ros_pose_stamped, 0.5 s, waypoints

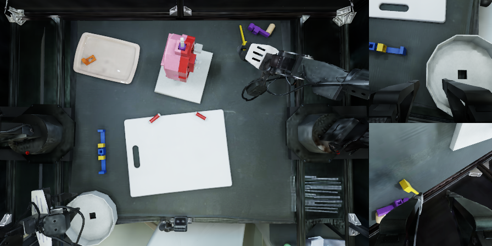R 269 -209 83, 48 40 -78, 10 86 51, 33. L -216 333 83, 6 -40 -92, -99 -17 1, 36. Camera 15 -8 701, 3 -1 -100, 0 -100 1
right_pose: {position: {x: 0.2689, y: -0.2088, z: 0.0826}, orientation: {x: 0.113, y: 0.936, z: 0.243, w: 0.227}}
right_gripper: {position: 0.0327}
left_pose: {position: {x: -0.2155, y: 0.3328, z: 0.0831}, orientation: {x: 0.749, y: -0.630, z: 0.154, w: 0.134}}
left_gripper: {position: 0.0359}

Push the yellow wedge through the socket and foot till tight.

right_pose: {position: {x: 0.2887, y: -0.2377, z: 0.0686}, orientation: {x: -0.070, y: 0.963, z: 0.034, w: 0.256}}
right_gripper: {position: 0.0313}
left_pose: {position: {x: -0.2156, y: 0.3329, z: 0.0832}, orientation: {x: 0.749, y: -0.630, z: 0.155, w: 0.135}}
left_gripper: {position: 0.0367}
